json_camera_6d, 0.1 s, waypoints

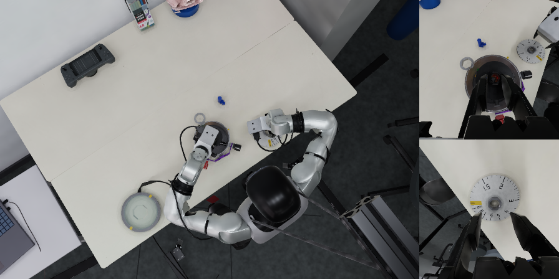R 225 -41 1410, 1 20 98, -17 -97 20, 47. L 8 -8 1332, 33 -47 82, 89 44 -11, 22. Camera 1440, -1 -20 -98
{"right": {"position": [0.225, -0.041, 1.410], "rotation": [-0.985, 0.169, -0.022, -0.170, -0.965, 0.199], "gripper": 0.047}, "left": {"position": [0.008, -0.008, 1.332], "rotation": [0.309, -0.762, -0.568, 0.890, 0.442, -0.108], "gripper": 0.022}}

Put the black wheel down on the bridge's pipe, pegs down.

{"right": {"position": [0.225, -0.041, 1.411], "rotation": [-0.987, 0.161, -0.023, -0.163, -0.966, 0.201], "gripper": 0.047}, "left": {"position": [0.006, -0.008, 1.341], "rotation": [0.306, -0.762, -0.571, 0.895, 0.435, -0.101], "gripper": 0.012}}
